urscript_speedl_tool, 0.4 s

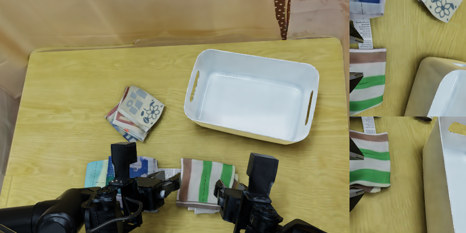R -24 768 44, -25 87 43, 93 34 -16, 44. L -171 765 70, 39 83 40, 92 -36 -15, 43. Camera 860, -19 94 28, 98 20 0

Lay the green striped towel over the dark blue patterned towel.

speedl(in_tool([0.004, 0.016, -0.006, 0.00, 0.00, 0.00]), a=5) # right
rq_move(149) # right
speedl(in_tool([0.000, 0.014, 0.007, 0.00, 0.00, 0.00]), a=5) # left
rq_move(149) # left
